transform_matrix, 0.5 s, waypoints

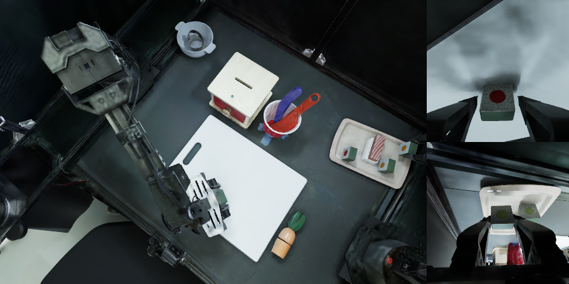R 306 -368 57, -8 36 -93, -97 -23 -1, 36. L -115 -18 30, 34 -18 -92, 50 87 1, 49. Camera -126 -11 703, 18 15 -97, 59 -80 -2
right matrix: 0.213 -0.974 -0.076 0.306 -0.906 -0.226 0.358 -0.368 -0.365 -0.007 -0.931 0.057; gripper: 0.036
left matrix: -0.798 0.498 0.339 -0.115 0.463 0.867 -0.182 -0.018 -0.385 0.012 -0.923 0.030; gripper: 0.049

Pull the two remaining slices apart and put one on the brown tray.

right matrix: 0.200 -0.976 -0.082 0.300 -0.909 -0.216 0.356 -0.367 -0.366 0.004 -0.931 0.026; gripper: 0.050
left matrix: -0.798 0.499 0.338 -0.117 0.465 0.866 -0.182 -0.011 -0.384 0.012 -0.923 0.063; gripper: 0.052
